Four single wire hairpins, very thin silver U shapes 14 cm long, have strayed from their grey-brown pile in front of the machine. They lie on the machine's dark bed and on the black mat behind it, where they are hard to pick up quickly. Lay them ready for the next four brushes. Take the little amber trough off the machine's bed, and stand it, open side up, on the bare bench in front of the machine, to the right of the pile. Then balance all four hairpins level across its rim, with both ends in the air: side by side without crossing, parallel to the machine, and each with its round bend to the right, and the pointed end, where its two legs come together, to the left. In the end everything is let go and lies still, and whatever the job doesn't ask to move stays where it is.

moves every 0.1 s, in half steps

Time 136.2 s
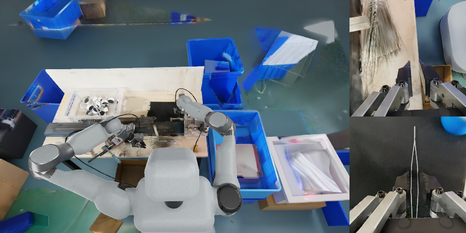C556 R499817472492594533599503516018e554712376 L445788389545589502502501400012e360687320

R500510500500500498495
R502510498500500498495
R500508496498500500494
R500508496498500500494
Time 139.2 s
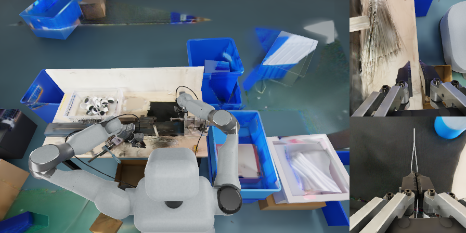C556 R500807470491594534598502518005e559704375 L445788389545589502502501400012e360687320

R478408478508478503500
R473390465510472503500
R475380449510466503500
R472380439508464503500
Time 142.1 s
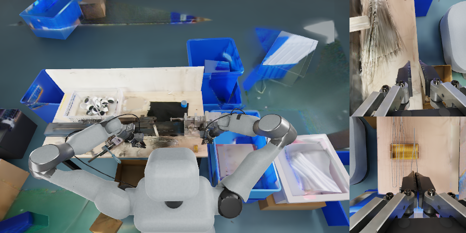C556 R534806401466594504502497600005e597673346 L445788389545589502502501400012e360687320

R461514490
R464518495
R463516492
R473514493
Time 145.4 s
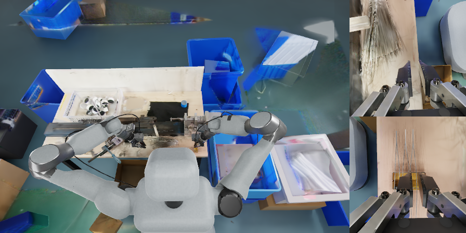C556 R522812399467594503502498600012e592677353 L445788389545589502502501400012e360687320

R500468500
R476464504502498498514
R453464503502496496514
R423456507503490494510
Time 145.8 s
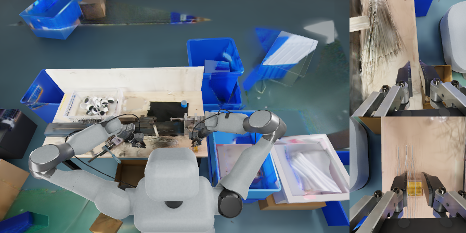C556 R518806399468595503501498600023e590673352 L445788389545589502502501400012e360687320

R412450514503490492500
R399450530503488492500
R399458542503488494500e424496537
R396466556500488496500e419512542
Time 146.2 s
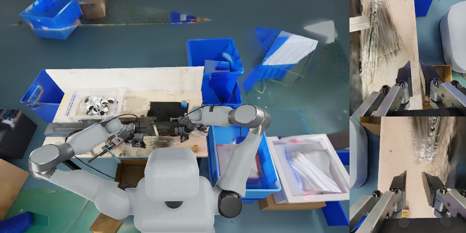C556 R496797405474597500491497600025e572670360 L445788389545589502502501400012e360687320

R396472560498490496500
R397474568498490496500
R403476571498492496500
R421482569500494496500e428544533
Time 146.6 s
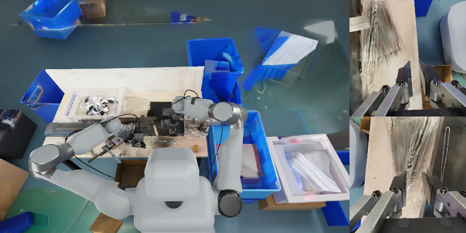C556 R476792416478597496484500599025e553674367 L445788389545589502502501400012e360687320

R436486562502496496500e445550527
R449492551
R456494544500500498500
R479498528
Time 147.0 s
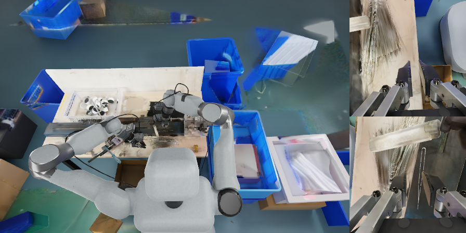C556 R467791424480598496482501598025e544681371 L445788389545589502502501400012e360687320

R495500514e495514506
R506500505e508508503
hold
hold
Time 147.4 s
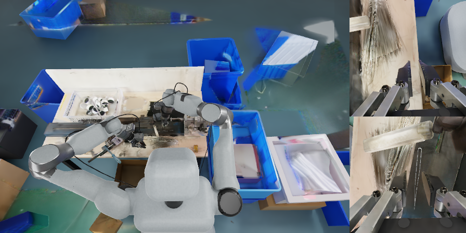C556 R466791426480598496483500598025e543682372 L445788389545589502502501400012e360687320

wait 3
R502530504500500500495
R503560510500502500495
R503560506498502500494
R505552507e509550513
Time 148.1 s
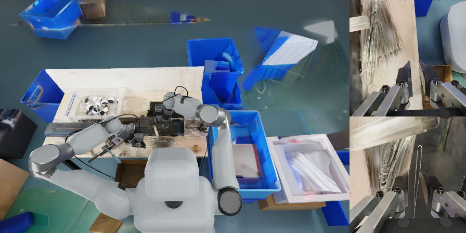C556 R467800427480598496483500599020e542689374 L445788389545589502502501400012e360687320

R507550513e513554513
R502534502
R500518500
R500510504
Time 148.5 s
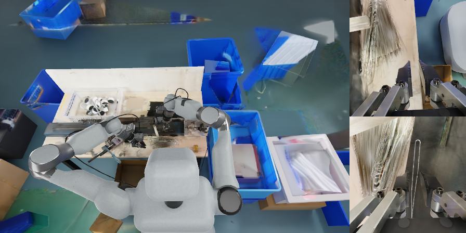C556 R467805428480598496483501599019e543695375 L445788389545589502502501400012e360687320

R502514502
R502514502e512524503
R502510502502500500495e512520503
R500508498500502500495
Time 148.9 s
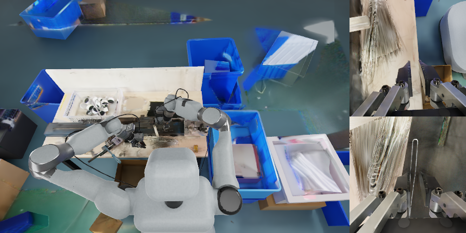C556 R467806429479598497483500599016e545697375 L445788389545589502502501400012e360687320

R502508496500500498494
R503508494498500498494
R503508494498500498495
R503508494498500500495
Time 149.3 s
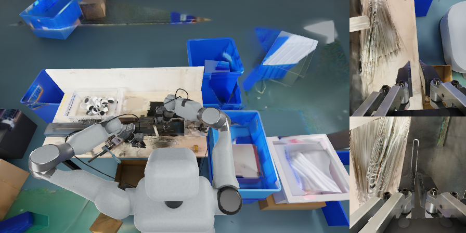C556 R467807429480598497484500599008e545698375 L445788389545589502502501400012e360687320

R503506494498500500495
R503506494500500500495
R502506496500500498495
R503506494498500498495
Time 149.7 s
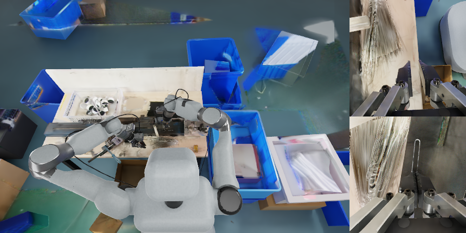C556 R467807429479598497484499599005e545698375 L445788389545589502502501400012e360687320

R503506494498500498495
R501496494498498500507
R499488494
R488468497
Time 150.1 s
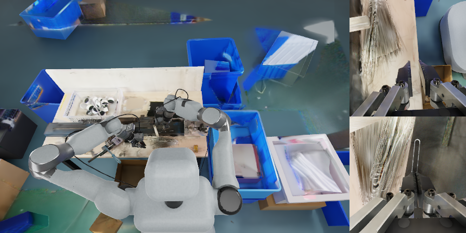C556 R467806427480598495483501599005e545697375 L445788389545589502502501400012e360687320

R478450502
R481458506e502490498
R489478507e508502501
R496492504
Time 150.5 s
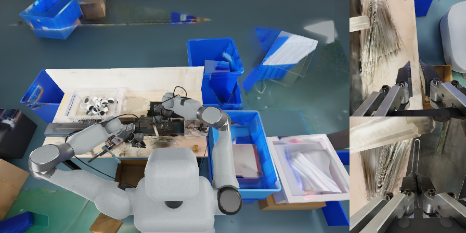C556 R465801427480598496483501598005e544696375 L445788389545589502502501400012e360687320

R496494502
R498494504
R498494504
R500494504
R500496504
R500496504
hold
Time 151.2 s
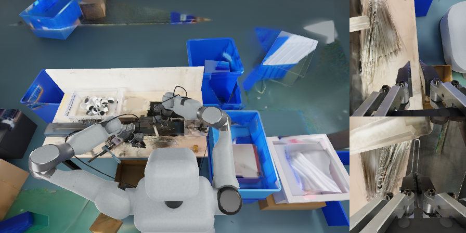C556 R465801428480598496483501599005e545696375 L445788389545589502502501400012e360687320

hold
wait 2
R507500491506484499509
R514500481510466499500
R525500468512448497500
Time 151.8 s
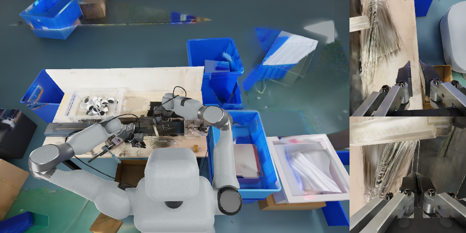C556 R466800425481598498466495594005e547693374 L445788389545589502502501400012e360687320

R534502463514440497500
R538502462514436497500e547488495
R542506464516436498500e553496493
R532506461512438499500
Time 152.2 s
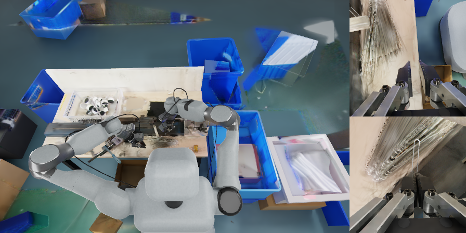C556 R473800418483599502428486568005e555690373 L445788389545589502502501400012e360687320

R532506461510440499500
R535506471510444499500e537496492
R539508474510448497500e541502492
R529508471508450499500
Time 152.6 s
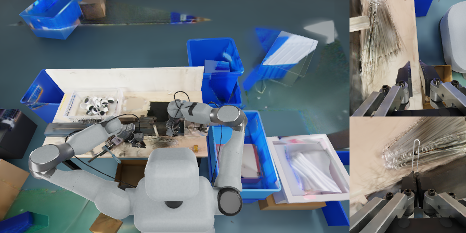C556 R481801412484599504407483532005e562688371 L445788389545589502502501400012e360687320

R527508470506448499500
R534506477508450497500
R534508477508452497500
R533508473506452497500e537508492
